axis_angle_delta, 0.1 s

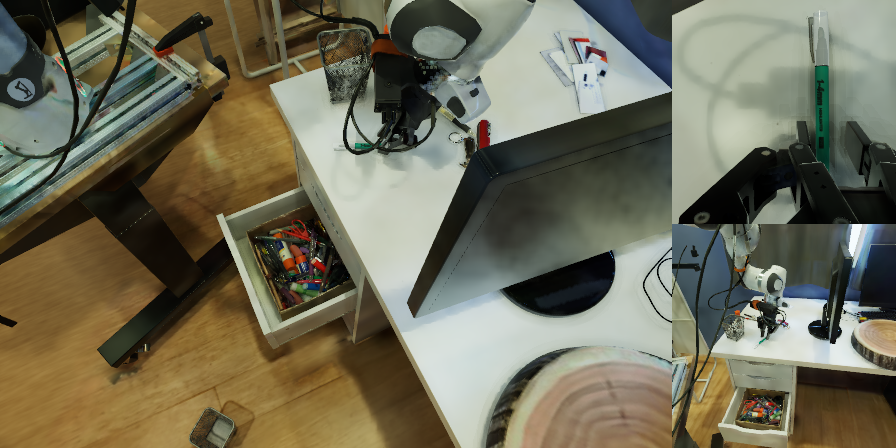R 398 -416 20, -23 29 -93, 76 64 1, 33. Camera -42 -685 662, 34 31 -89, 66 -75 0

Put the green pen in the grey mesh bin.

position: 0.5 -0.6 -0.8; rotation: -0.90 -0.34 0.28 1.8; gripper: 3.2
